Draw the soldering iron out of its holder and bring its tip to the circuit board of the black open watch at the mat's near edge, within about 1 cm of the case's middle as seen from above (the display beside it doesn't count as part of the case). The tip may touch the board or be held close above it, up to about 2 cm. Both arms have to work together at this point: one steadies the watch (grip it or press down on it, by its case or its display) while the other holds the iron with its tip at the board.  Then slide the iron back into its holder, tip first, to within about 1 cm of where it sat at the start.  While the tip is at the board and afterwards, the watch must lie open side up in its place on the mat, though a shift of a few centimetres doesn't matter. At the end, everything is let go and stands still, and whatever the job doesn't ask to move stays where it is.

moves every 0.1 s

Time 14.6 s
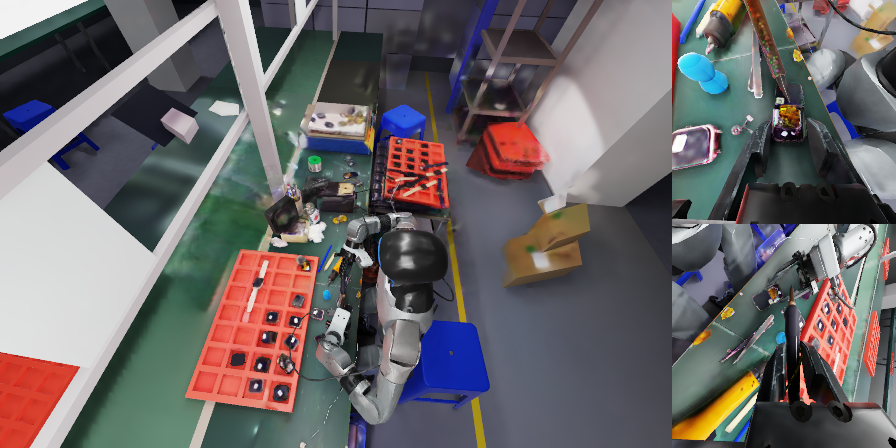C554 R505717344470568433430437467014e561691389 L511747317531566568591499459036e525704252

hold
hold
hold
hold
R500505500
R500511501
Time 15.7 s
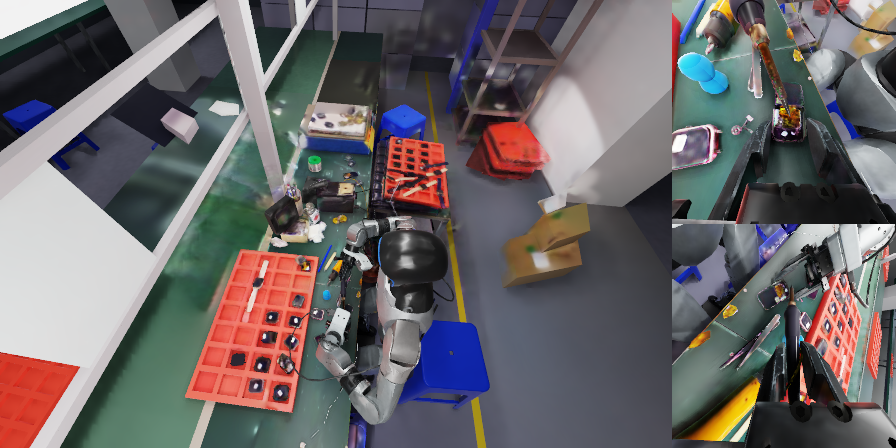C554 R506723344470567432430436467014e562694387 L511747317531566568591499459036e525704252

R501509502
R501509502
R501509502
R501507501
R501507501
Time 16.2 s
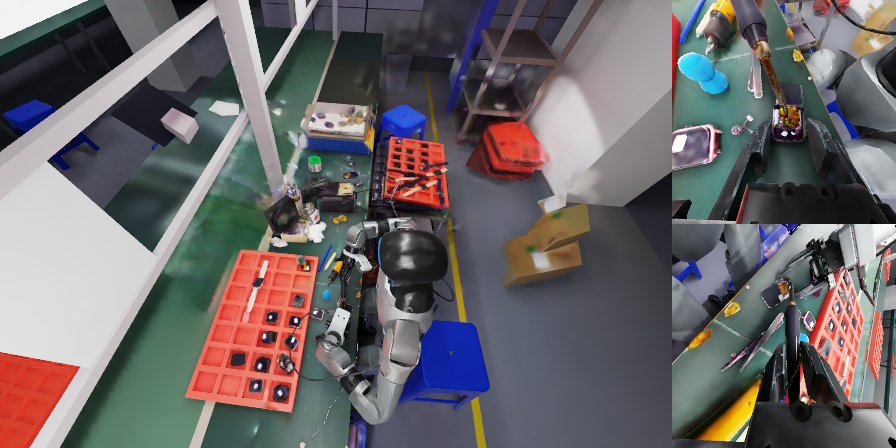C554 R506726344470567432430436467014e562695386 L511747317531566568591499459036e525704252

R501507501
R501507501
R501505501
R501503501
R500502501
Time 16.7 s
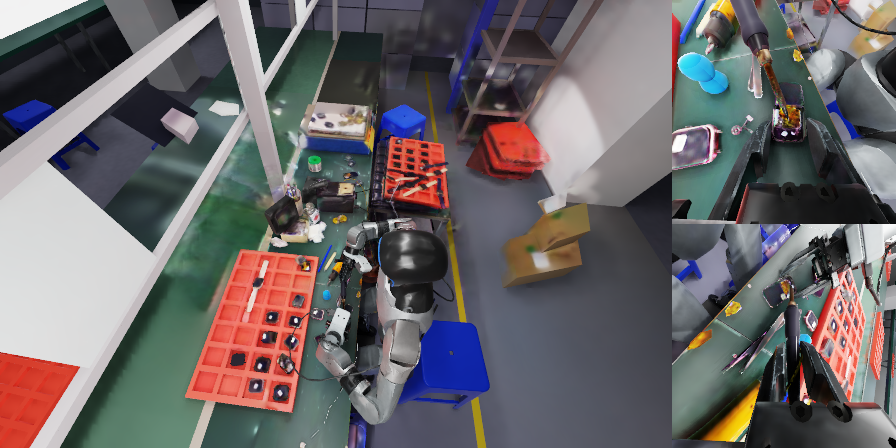C554 R506728344470567432430436467014e562695386 L511747317531566568591499459036e525704252

R500502501
R500502501
hold
hold
hold
R500494502
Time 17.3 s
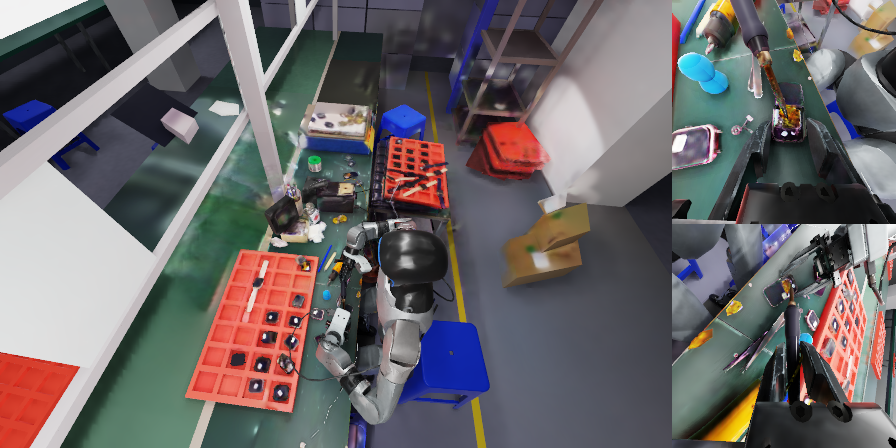C554 R506728345470568433430437467014e562695386 L511747317531566568591499459036e525704252

R501487503
R501477504 L500500500500500499514
R500471504 L500500500500500500513
R500473503 L498493496500500500512
R500476503 L496486492501500500505
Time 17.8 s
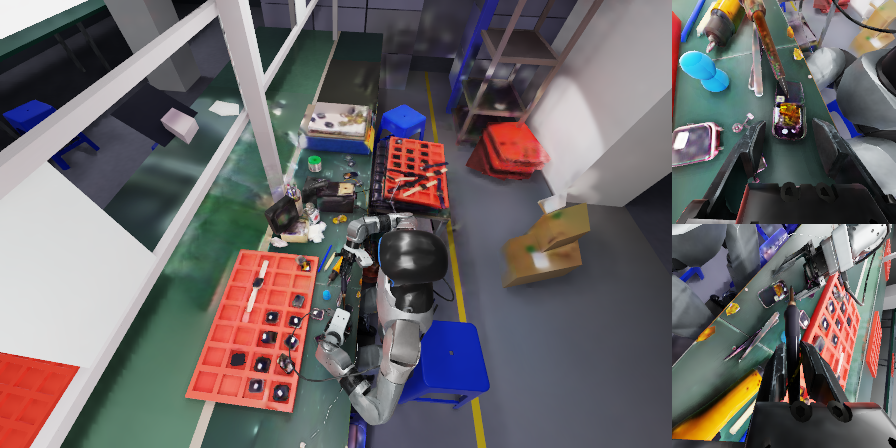C554 R506719346470568433430437467014e562691389 L510746316531566568591499459050e525704252

R501486502 L495479490501500499508
R500493501 L496478492501500499506
R500497500 L497481493
R500498501 L496484494
R500498501 L497488496
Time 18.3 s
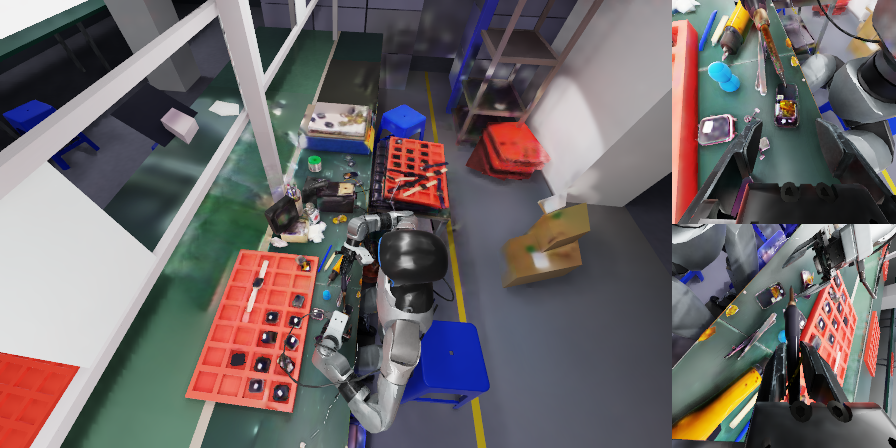C554 R506717346470568433429437468014e562690390 L509739312532566568591498459056e524700248

R500498501 L497490497
L498491497
L497492497
L497493498
L498493498
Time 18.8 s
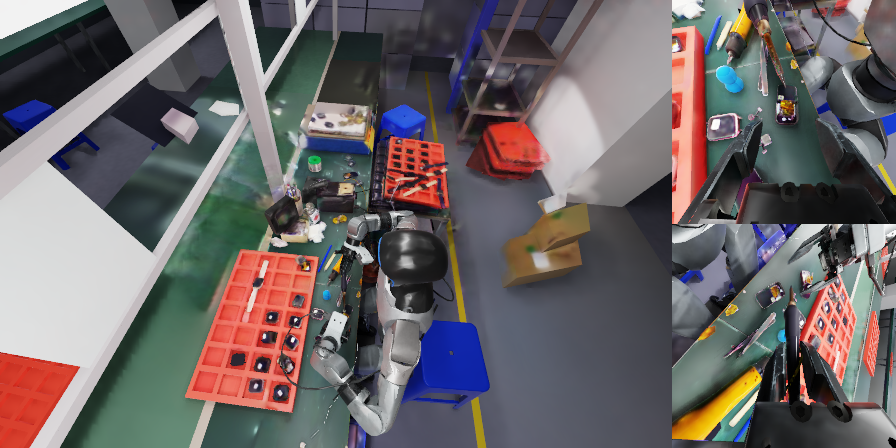C554 R506717347470568433430437467014e562690390 L508736311532566568591498459056e524699247

L498493497
L498493497
L498495498
L499496499
L499498500
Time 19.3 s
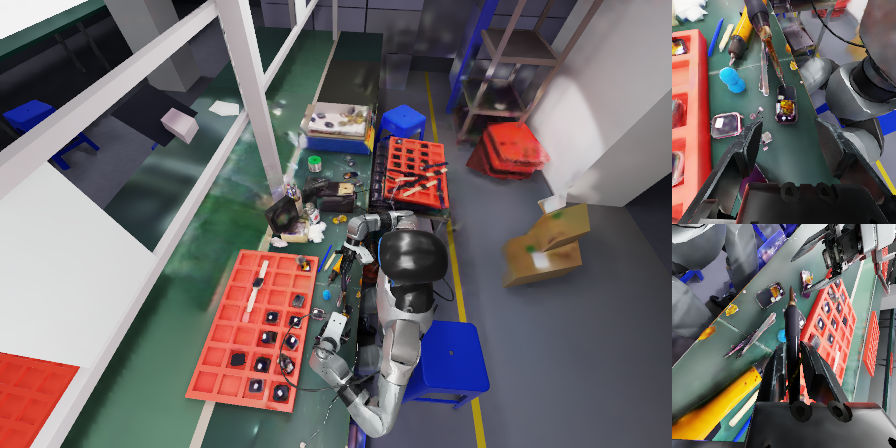C554 R506716347470568433430437467014e562690390 L507734310532566568591499459056e524698246

L499498500
L499498500
L499498500
hold
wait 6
R499500503501502500490e501499500
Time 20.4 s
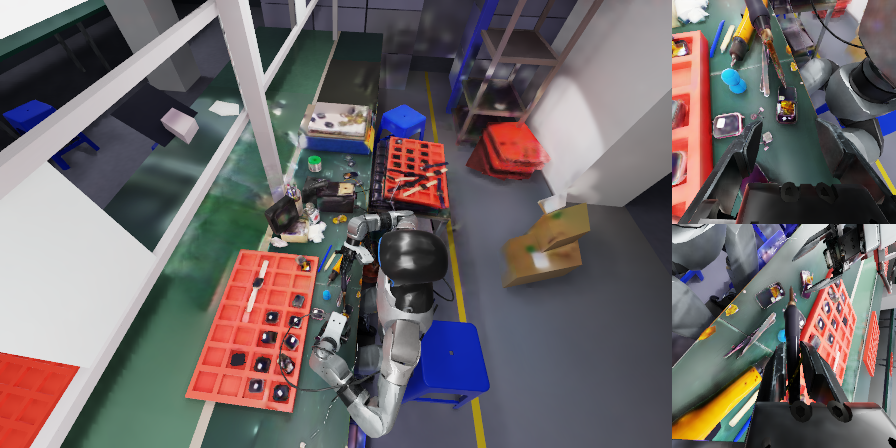C554 R506717347470568433430437467014e562690390 L507734310531565569591499459056e524698246

R495501513502507499490e503497501
R489502529504515498490e506495501
R483503547505523497490e508492502
R481501564506530496490e510489503
R483496579507536497490e512485503
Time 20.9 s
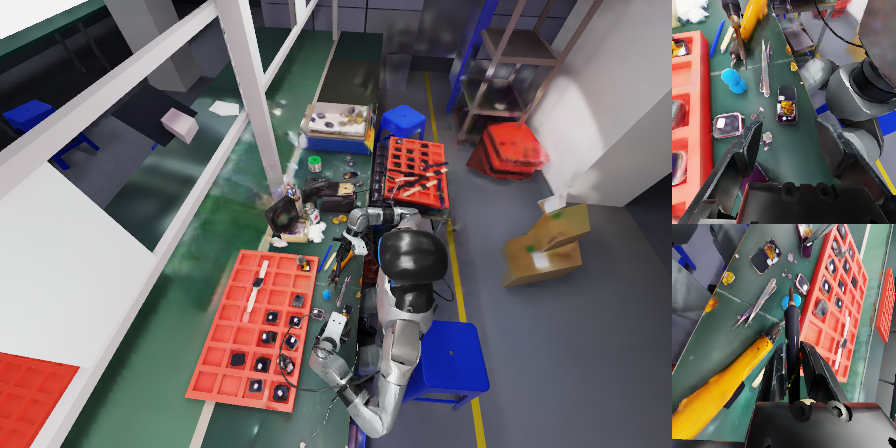C554 R502718364457574448420443484014e566686390 L507734310531565569591499459056e524698246

R487490591508541498490e514483503
R494481600509543500490e514481502
R501472605510545503490e513480502
R510462605510545505490e512479501
R517454602511544508490e511478501
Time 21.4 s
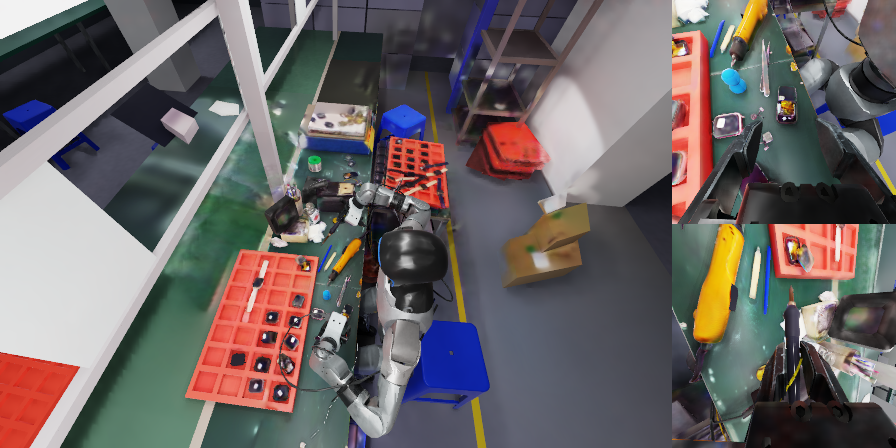C554 R503710406439579493423443528014e572677391 L507734310531565569591499459056e524698246

R523447594510541510490e509478501
R527443584510538511490e507479500
R528441572509534512490e505481500
R528444560508529512490e504483500
R526451548507524511490e503486500
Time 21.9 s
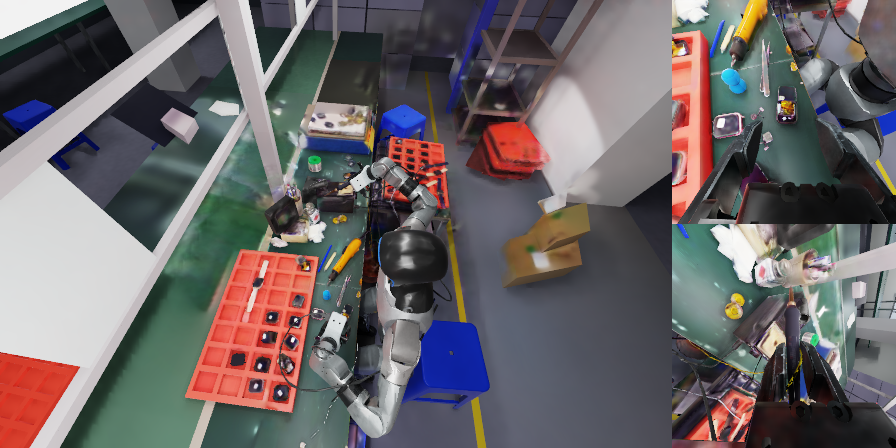C554 R514688438436569535452429552014e575669391 L507734310531565569591499459056e524698246

R521461535505518510490e502489500
R514473523504512507490e501493500
R508485513502507504490e501497500
R505492507502504502490
R504495505501502501490
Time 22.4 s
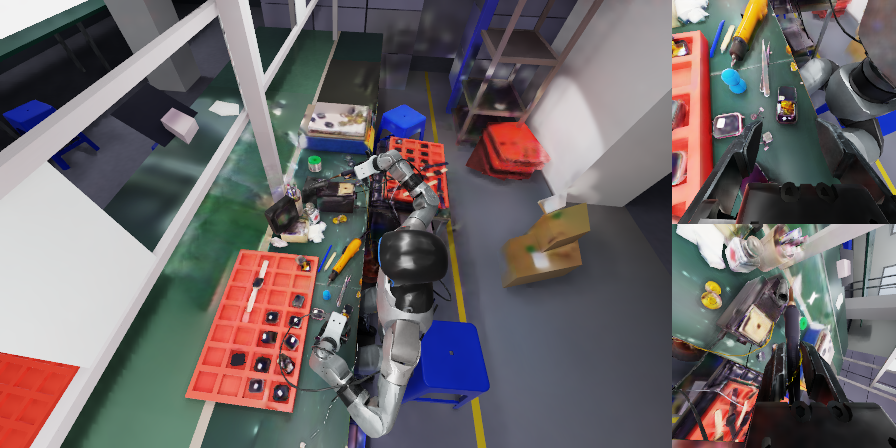C554 R517680444436563544464425555014e576667391 L507734310531565569591499459056e524698246

R503496505
R503496505
R503496504
R502497503
R502499502
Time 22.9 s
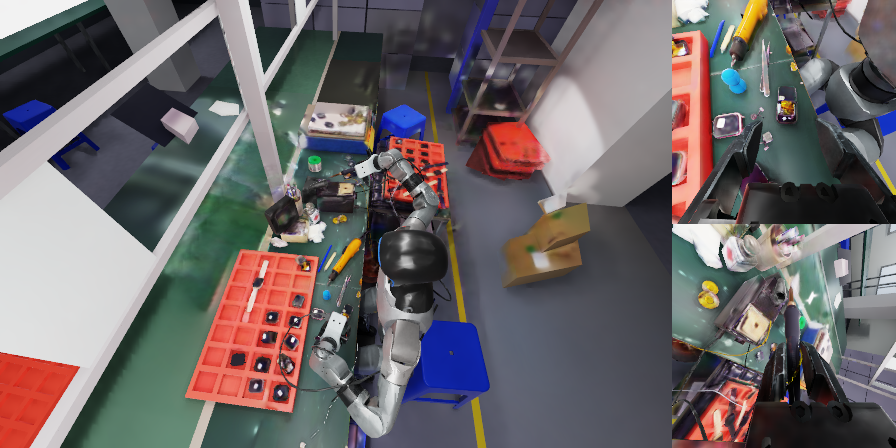C554 R518679445436562545465424555014e575667391 L507734310531565569591499459056e524698246

R502500502
hold
hold
hold
hold
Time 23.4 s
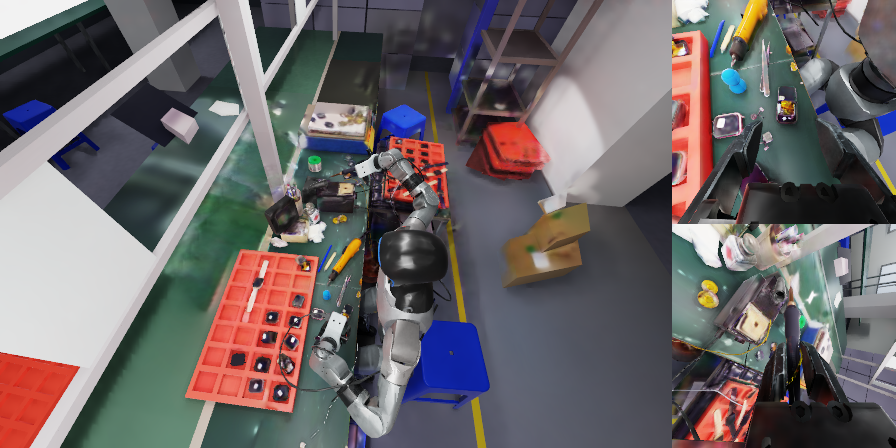C554 R518679445436562545465424555014e575667391 L507734310531565569591499459056e524698246

hold
hold
hold
hold
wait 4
R501511506
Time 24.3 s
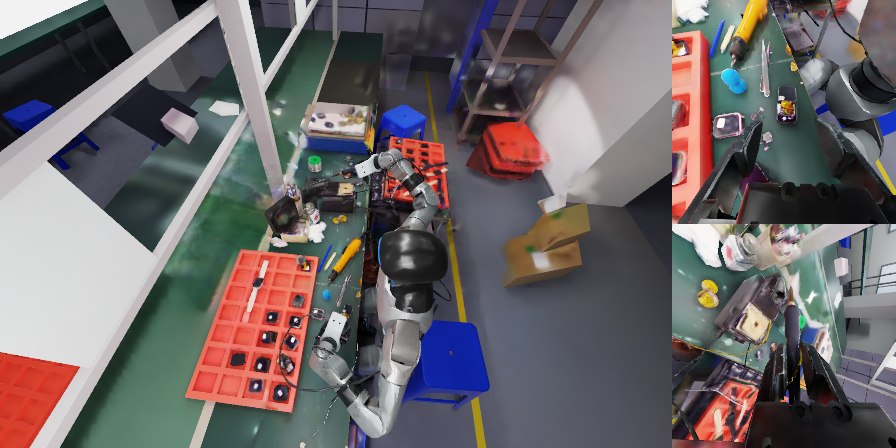C554 R518680445436562545465424555014e575667391 L507734310531565569591499459056e524698246

R502522512
R499533517
R497538519
R496532515
R488525509
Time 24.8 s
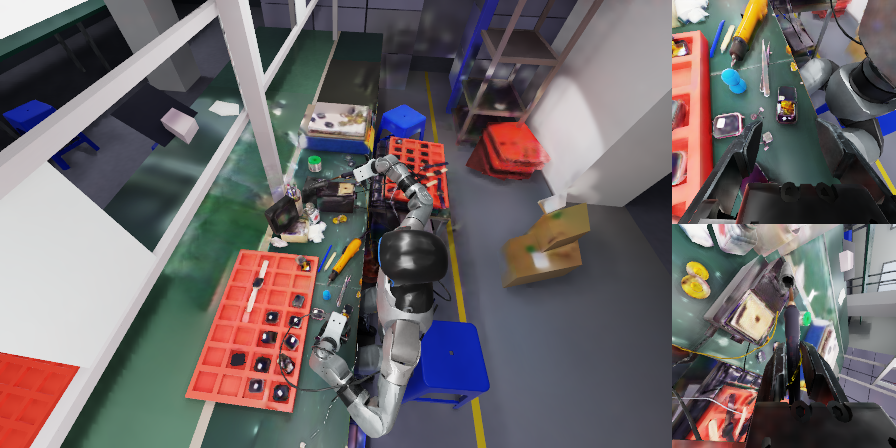C554 R517692452437562546465424555014e571670393 L507734310532565569591499459056e524698246

R478520504
R472520503
R475520503
R483515502
R486513502
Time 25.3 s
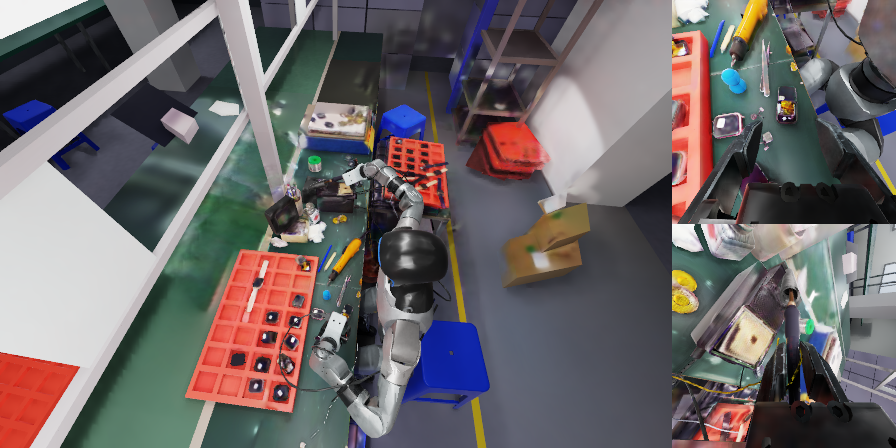C554 R507699454437563545465424555014e564671396 L507734310532565569591499459056e524698246

R486510502
R486509501
R489508501
R490506501
R491505501
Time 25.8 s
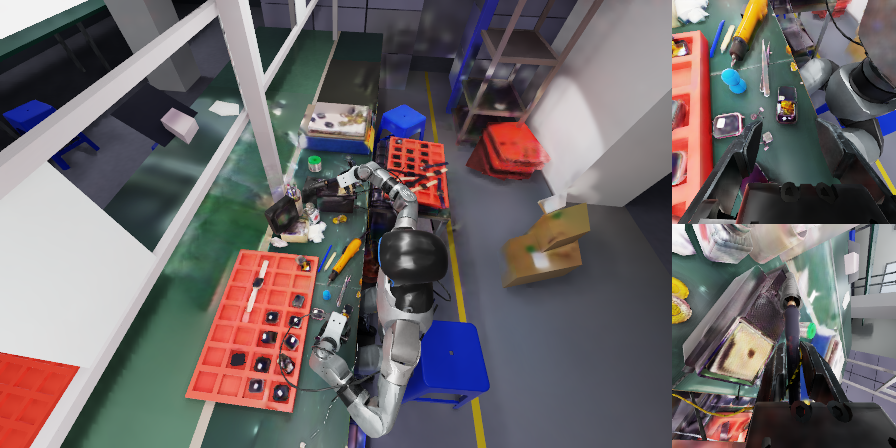C554 R502702454437563546465425556014e560672397 L507734310532565569591499459056e524698246

R493504500
R495502499
R494501499
R493501500
R492502500
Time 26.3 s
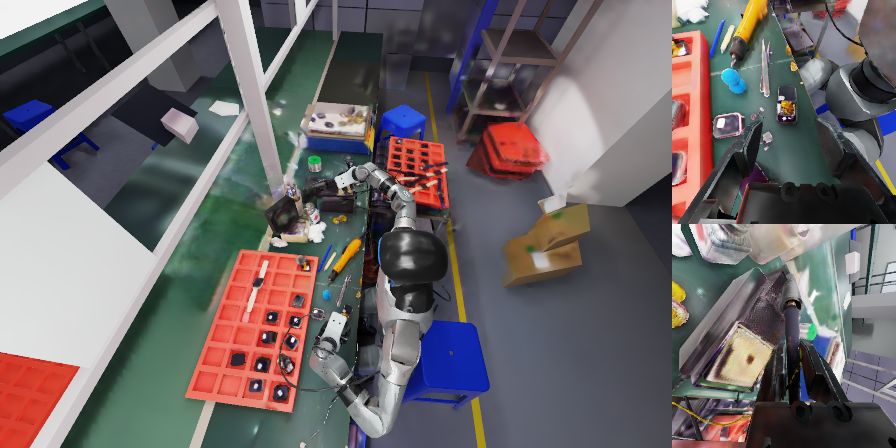C554 R501703455437563546465425556014e558673397 L507734310532565569591499459056e524698246

R493502499
R495501499
R496500499
R497499499
R496499498
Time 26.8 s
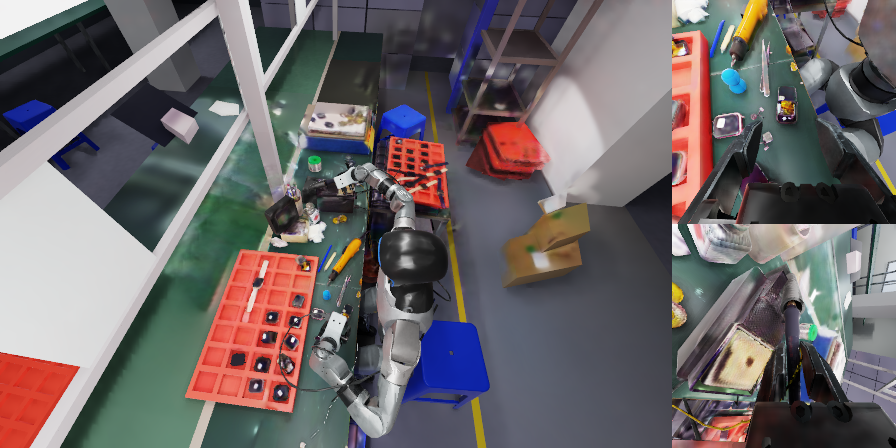C554 R500704455438563546465425556014e557673397 L507734310532565569591499459056e524698246

R496499498
R496499498
R498499499
hold
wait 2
R498500499
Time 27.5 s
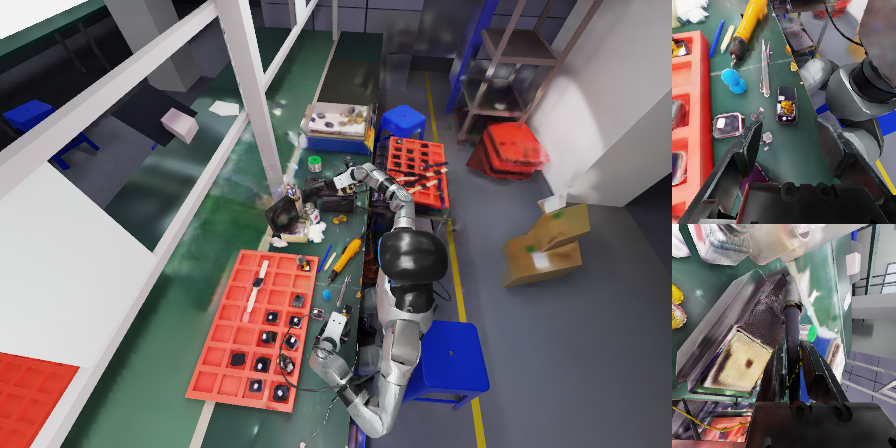C554 R499704455437563546464425555014e557673397 L507734310532565569591499459056e524698246

R498500498
R497500499
R498501500
R497502500
R496502500
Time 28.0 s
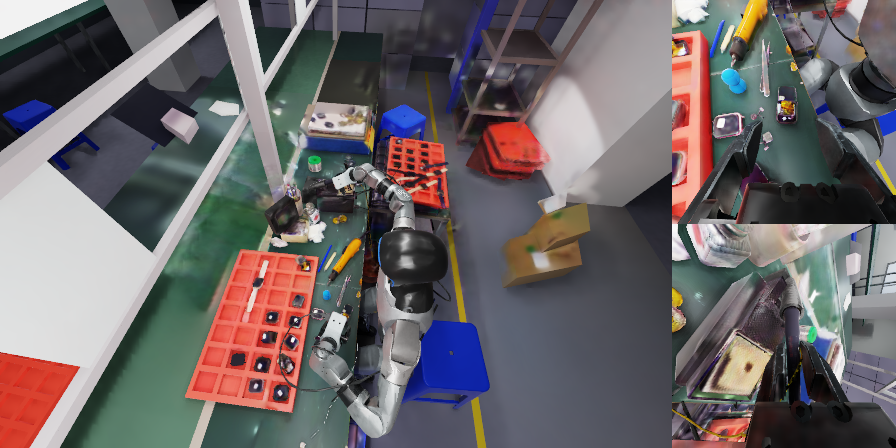C554 R498704454437563546464425555014e556673397 L507734310532565569591499459056e524698246

R496503500
R496503500
R496503500
R498502499
R499501499
